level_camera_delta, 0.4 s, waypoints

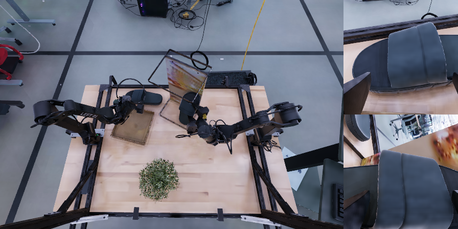R 95 773 371, -45 17 87, 19 -94 29, 79. L -240 864 478, 19 55 81, 98 0 -22, 80. Camera 931, -1 91 41, 100 1 0

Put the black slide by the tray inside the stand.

R526477450500501501501 L508520535500503500501
